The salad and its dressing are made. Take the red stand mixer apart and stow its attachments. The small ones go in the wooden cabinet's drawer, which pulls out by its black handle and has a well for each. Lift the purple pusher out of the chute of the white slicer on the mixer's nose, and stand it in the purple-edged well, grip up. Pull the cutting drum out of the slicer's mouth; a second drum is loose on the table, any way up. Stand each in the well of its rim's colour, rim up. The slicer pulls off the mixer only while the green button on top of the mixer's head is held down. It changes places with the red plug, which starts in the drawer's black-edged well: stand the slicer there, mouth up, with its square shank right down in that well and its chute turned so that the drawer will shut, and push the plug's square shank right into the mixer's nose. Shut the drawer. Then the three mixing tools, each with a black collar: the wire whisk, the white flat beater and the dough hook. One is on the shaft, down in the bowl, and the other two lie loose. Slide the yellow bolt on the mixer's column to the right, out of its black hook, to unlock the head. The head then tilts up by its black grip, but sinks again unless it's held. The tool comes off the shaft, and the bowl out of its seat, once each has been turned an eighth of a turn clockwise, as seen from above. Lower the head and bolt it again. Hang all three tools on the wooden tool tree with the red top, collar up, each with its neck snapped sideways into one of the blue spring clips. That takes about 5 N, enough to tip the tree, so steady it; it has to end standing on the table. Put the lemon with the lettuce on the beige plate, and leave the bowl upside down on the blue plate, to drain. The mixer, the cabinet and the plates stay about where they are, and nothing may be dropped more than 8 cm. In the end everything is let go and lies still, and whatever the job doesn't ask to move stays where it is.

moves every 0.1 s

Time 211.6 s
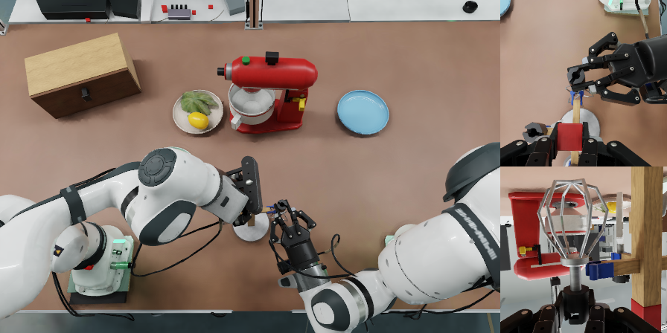C570 R518707301466503594406499466029e594604271 L498694297543590504508500400027e369603238

R494505499 L499503501
R496504498 L499503501
R498502498 L499503501
R499499498 L499503501
R500497499 L499503501
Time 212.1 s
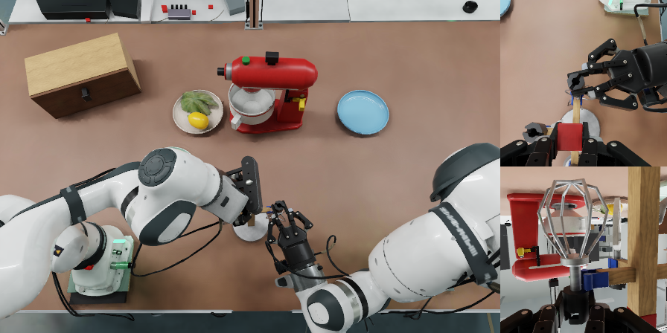C570 R516709301467502594406500466029e590606271 L498694297543590504508500400027e369603238

R501497499 L499503501
R501497499 L499503501
R501497499 L499503501
R501497499 L499503501
R501497500 L499503501
R501497500 L498503501
R502497501 L498503501
R502497501 L498503501
R502497501 L498503501
R502497501 L498503501
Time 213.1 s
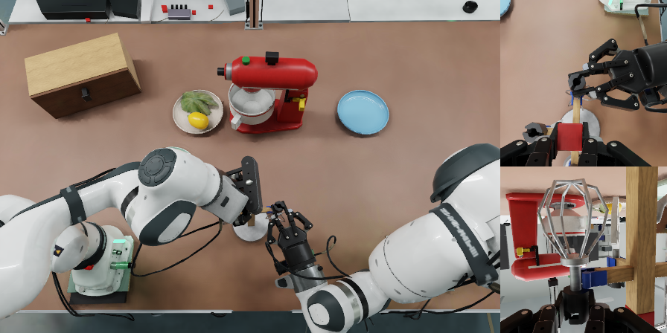C570 R516708301466502594406499466029e590606271 L498694297543590504508500400027e369603238

R502498501 L498503501
R502499500 L498503501
R502500500 L498503501
R502501500 L498503501
R502501501 L498503501
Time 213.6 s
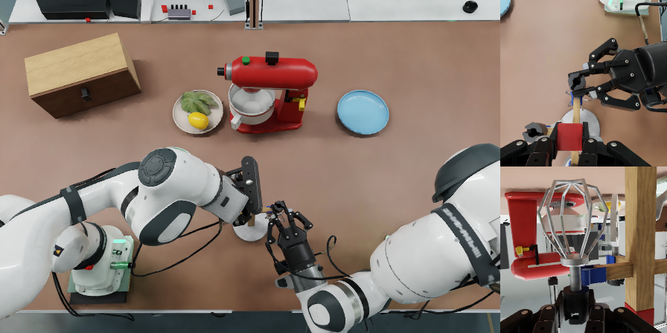C570 R516708300466501594406499466029e591606271 L498694297543590504508500400027e369603238

R502501501 L498503501
L498503501
L498503501
L498503501
R496501499 L498503501
R492501499 L498503501
R488501499 L498503501
R484501499 L498503501
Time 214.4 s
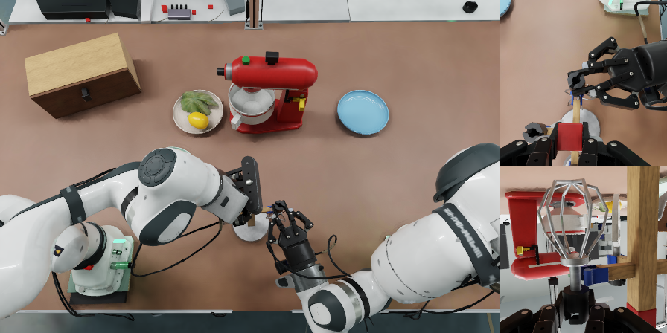C570 R516708301466501594406499466029e591606271 L498694297543590504508500400027e369603238

R484501498 L498503501
R483502498 L498503501
R482503497 L498503501
R481503498 L498503501
R478504497 L498503501
R475504497 L498503501
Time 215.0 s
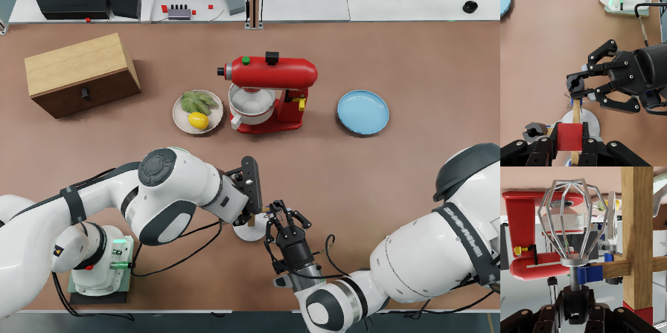C570 R514707301466501594406497466029e591606271 L498694297543590504508500400027e369603238

R474504496 L498503501
R475505496 L498503501
R479506496 L498503501
R482507497 L498503501
R485506498 L498503501
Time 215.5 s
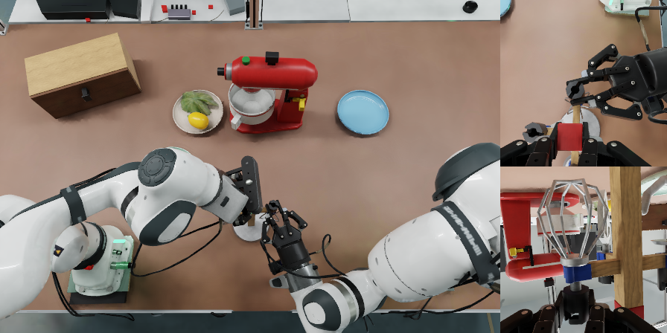C570 R512707301465502594406496465029e591606271 L498694297543590504508500400027e369603238

R485506498 L498502501
R485506498 L498502501
R486506498 L498502501
R486507498 L498502501
R486507498 L498502501
R490505498 L498502501
R495503499500500500490 L498502501
R498501499 L498503501
R502500500 L498502501
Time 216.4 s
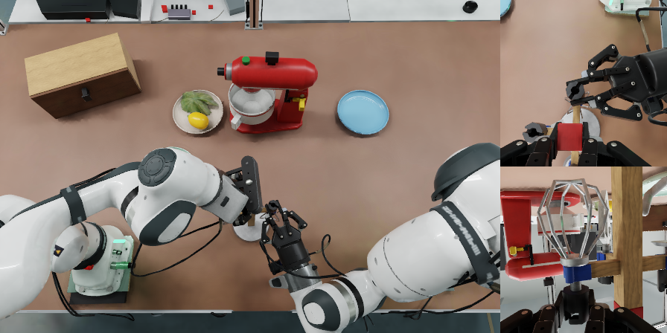C570 R512706301465502594406498466029e591606271 L498694297543590504508500400027e369603238

R502500500500500500519 L498502501
R502500500500500500519 L498503501
R502500500500500500519 L498502501
R502500500500500500512 L498502501
R502500500 L498502501
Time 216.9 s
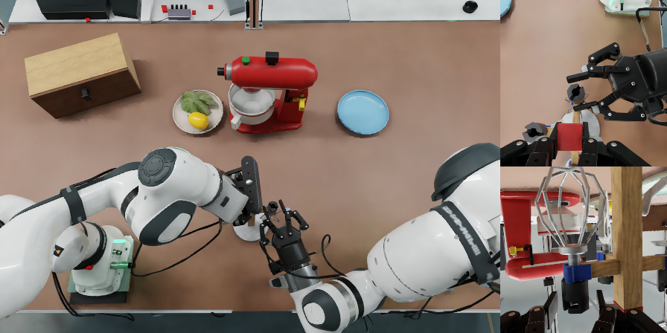C570 R512706300465502594406498465048e591606271 L498694297543590504508500400027e369603238

R502500500 L498502501
R502500501 L498503501
R502500502 L498502501
R502500502 L498502501
R502501502 L498502501
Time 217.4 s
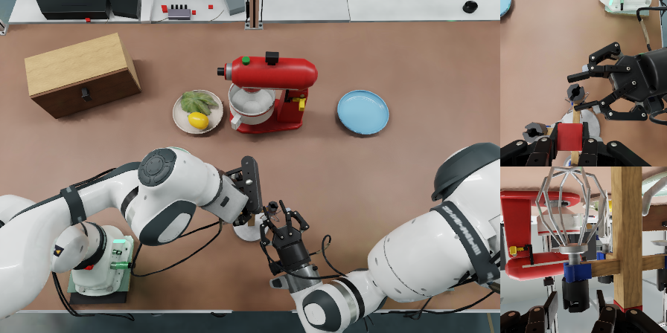C570 R512706300465502594406498465048e591606271 L498694297543590504508500400027e369603238

L498502501
L498502501500500501533
L498502501500500501533
L498502501500500501533
L499501500500500500524
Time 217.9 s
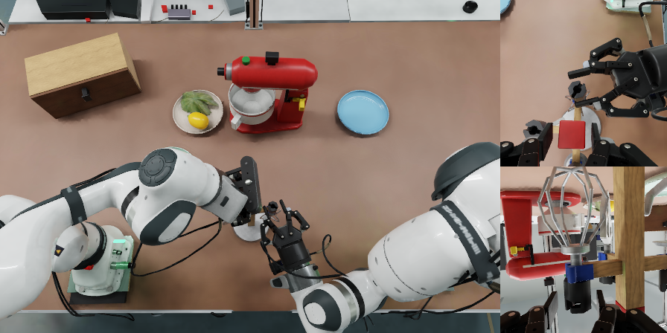C570 R512707301465502594406498465048e591606272 L497695297542591504509500400054e369603238

L502498499500501499512
L503496498
L503496498
L503496498
L502496498
L502497497
L502497497
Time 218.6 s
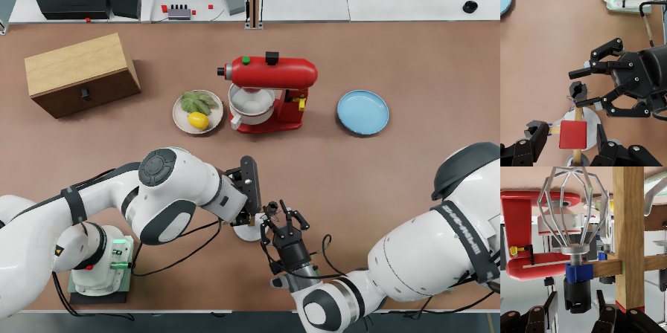C570 R512707301465502594406498465048e591606272 L497695298543590504508501400060e369603238

L502497498
L501498498
hold
R505500486
R510499472
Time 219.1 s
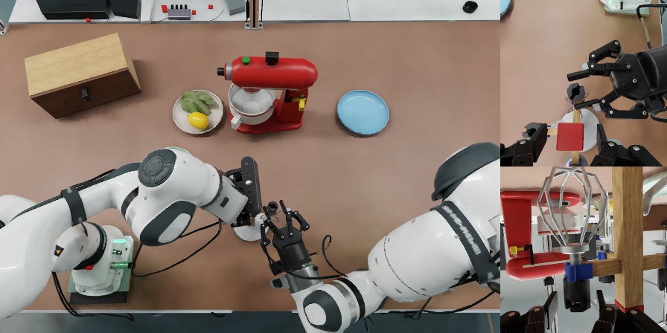C570 R512706299465502594406498465048e591606271 L498694297543590504508500400060e369603238

R516500460 L492485500
R521501453499501501500 L485470499
R521502459498502506500 L479461500497497500500
R519504469496503511500 L474457502496495499500
R519504487493506519500 L472466509491489498500
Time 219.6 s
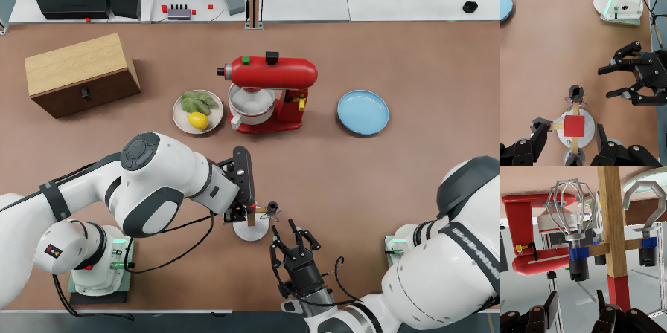C570 R518704286463500593408489463048e592606267 L494684297546589499509495401060e364605236

R520505501491509524500 L473477515486483496500
R524503515488512528500 L472490526481477497500
R527500524487513529500 L470501536478473498500
R530496536485515529524 L466509549477470501486
R533489545484516529524 L464512559477469504486
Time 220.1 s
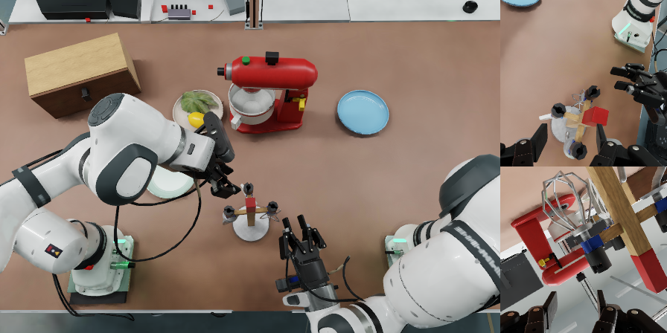C570 R527704292475502597415451479056e595605267 L485678310552585493535471411053e362605236

R534483553483518528523 L463517567478468508487
R535478558482518528509 L464520572478468511500
R534475561482519528500 L465525576480468514500
R532473562482520529500 L467527578481468517500
R529472563482521528500 L470529578483468518500
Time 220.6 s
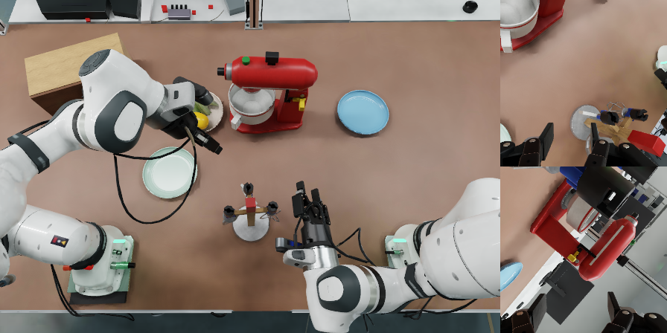C570 R537698315497516599437423510072e614596268 L471684336546588494570459441046e373600244

R526472563482521528500 L473531577484468519500
R520473562482522528500 L477535572486467519500
R516473561482522528500 L480537570488467520500
R510474560482523527500 L485539563490467519500e518489578
R503473558482524527500 L488539557492467519500
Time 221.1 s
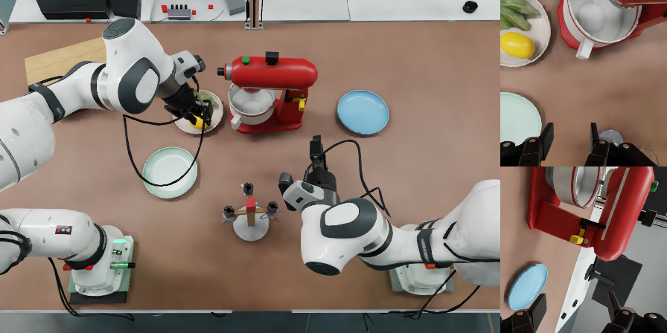C570 R546688340516536592472412539072e632594265 L461696361528596496594472482046e383595265

R494472557483525527500 L493538548494468518500
R487471556483525527500 L497537542496469517500
R480472556484525527500 L501533533497470515500
R475473556484525526500 L503530526499471514500
R468476555484526526500 L504523519500475512500
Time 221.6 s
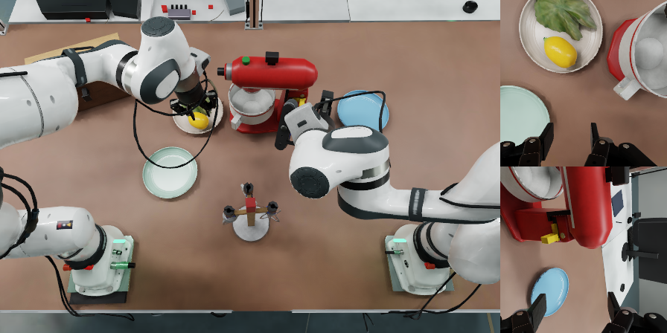C570 R547675361528558577517418555072e633594269 L458709373508600499597492522046e384595286

R462479555484526525500 L505517514501478511500
R456482554485527525500 L505510511501485507500
R453484554486527524500 L503505508500491505500
R452485551486528524500 L501502506500496503500
R451485548487529524500 L499500505500498503500
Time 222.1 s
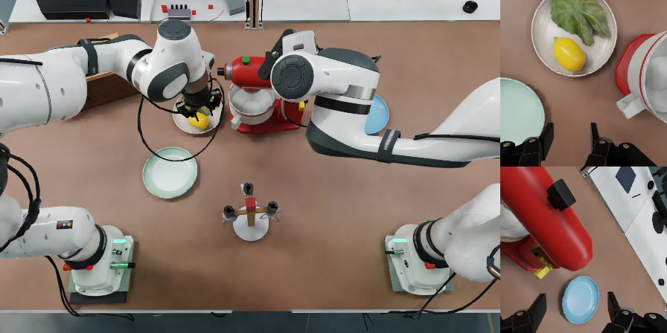C570 R538666379528577557559439553072e622595280 L460712375503600500593497536046e384596294

R450485545487529524500 L499500505501499503500
R449486542488529524500 L498500504501499503500
R450488538489529524500 L499501504500499503500
R451490536489529524500 L500501503
R454494531490528524500 L501501502
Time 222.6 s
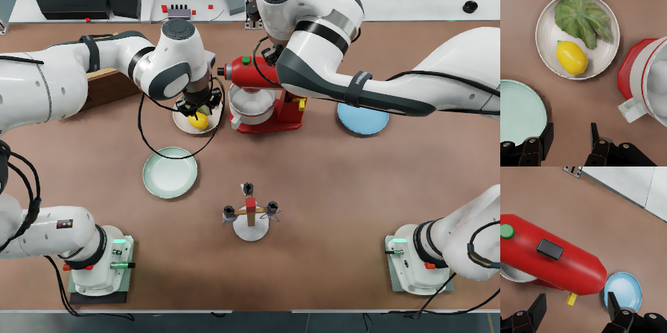C570 R525660392519590539590468530072e610600294 L459712376500600500593500537046e384596295

R457497528491528524500 L501501501
R463502523492527523500
R469506519492527522500
R475515517494521518500
R479522517496515514500
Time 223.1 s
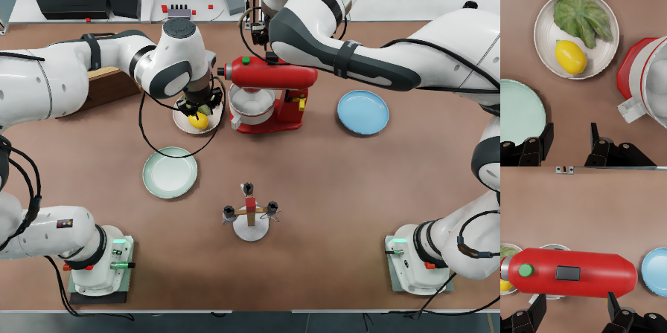C570 R517661398507596528600493500072e606604302 L460712376500600499593500537046e384596296

R483527516497508509500
R486531514498504506500
R489524510498502504500
R490516506498501503500
R491508504498501503500
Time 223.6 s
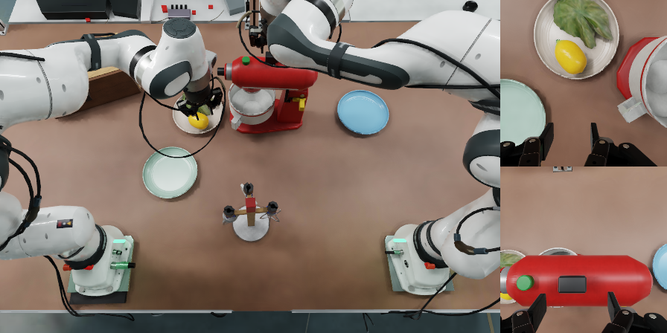C570 R516668401504596527600497495072e605605304 L460712376500600499593500537046e384596296

R491504503499500503500
R491504503499500503500
R491504503499500503500
R492504503499500503500
R494504503
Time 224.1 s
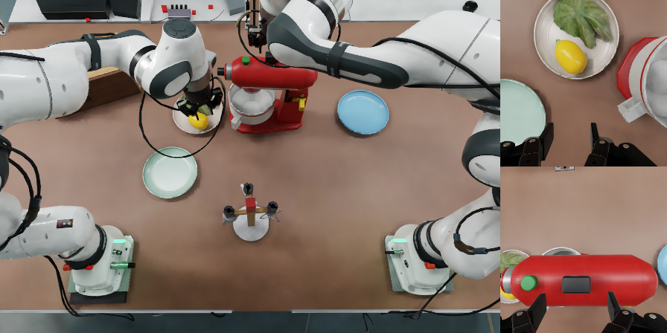C570 R514669402502596526600499495072e604605305 L460712376500600499593500537046e384596296

R496502503
R497501502
R498499501
R498498500
R498497500
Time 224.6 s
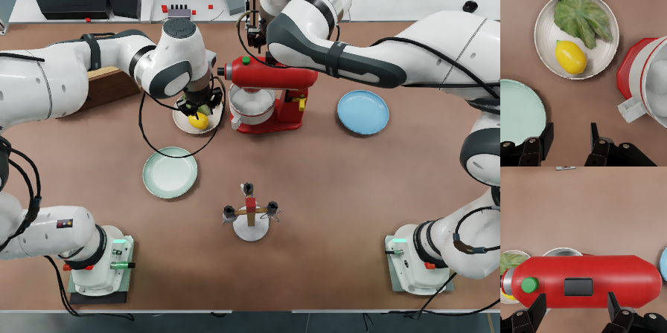C570 R514670402501597526600500494072e604606305 L459712376500600500593500537046e384596296

R499497500
R499498500
hold
hold
hold
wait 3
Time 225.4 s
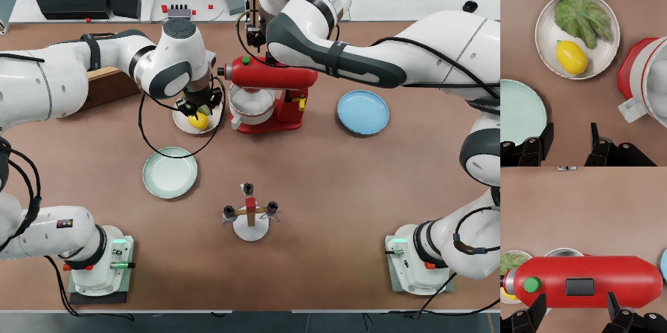C570 R513669402501596526600500495072e604606305 L459712376500600500593500537046e384596296

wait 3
R502512503
R503525506499501499500
R503531508
R502533508
R501527507
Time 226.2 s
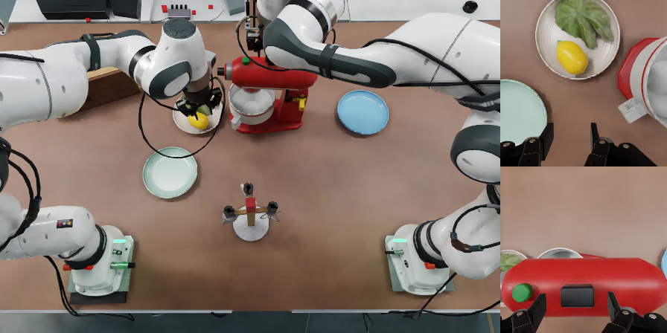C570 R514677404503597524600498494072e602608307 L459712376500600500593500537046e384596296

R502521505
R503512502
R504506500
R504502499
R504502499
R504502499
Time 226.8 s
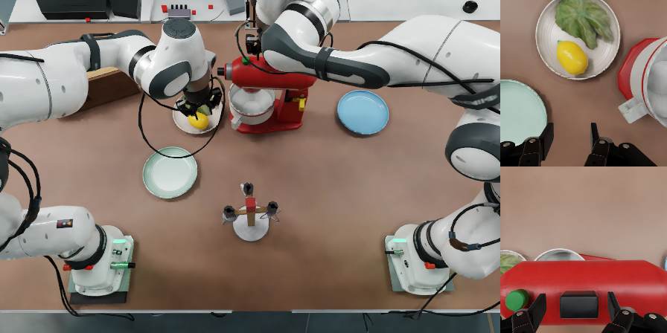C570 R513681405503597524600498495072e601609309 L459712376500600500593500537046e384596296

R504502499
R505501499502501501460
R506500498501501501460
R507498498501501500460
R506496497501501500460
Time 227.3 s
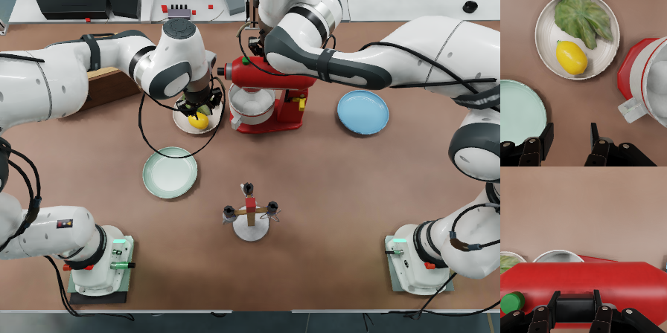C570 R514682406502597525600499495041e602608308 L459712376500600500593500537046e384596296

R501496497501501500460
R501496497501501500460
R501496497501501500460
R501496497
R501496497
R501496497
R501496497
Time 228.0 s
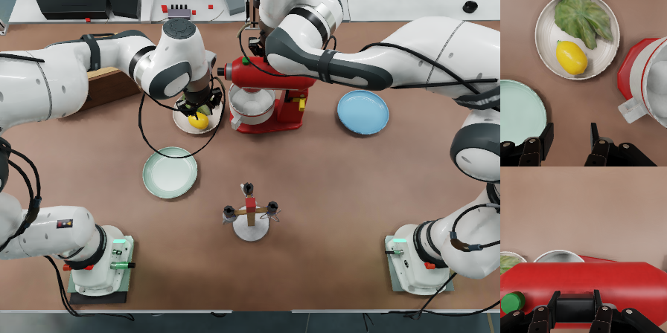C570 R514682406502597525600500495041e603607307 L459712376500600500593500537046e384596296

R509491497501501505490
R517485497501501511490
R525480496501501516490
R533475495500501519490
R539474495500500520490
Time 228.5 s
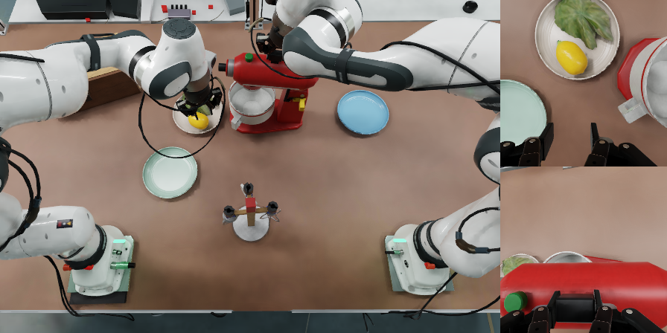C570 R517679406487595527599515494042e610602302 L459712376500600500593500537046e384596296

R542475495500500519490
R544478494501500519490
R546480494501500518490
R547483495501501518490
R549485495501501517490
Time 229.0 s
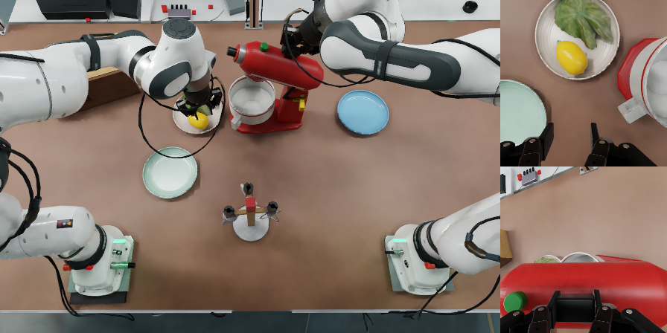C570 R527673405461588528591542495041e622596291 L459712376500600500593500537046e384596296

R550488495501500516490
R552491495501500516490
R553494495501500516490
R553497495501499516490
R549500495501499514490
